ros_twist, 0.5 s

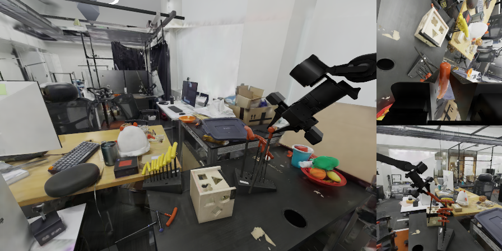R 479 13 358, 61 5 -79, 79 6 61, 15. Camera 327 526 539, 71 -61 -35, -65 -76 1

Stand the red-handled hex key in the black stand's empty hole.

twist: {linear: {x: -0.015, y: 0.030, z: -0.047}, angular: {x: -0.39, y: -0.06, z: 0.72}}
gripper: {position: 0.000}
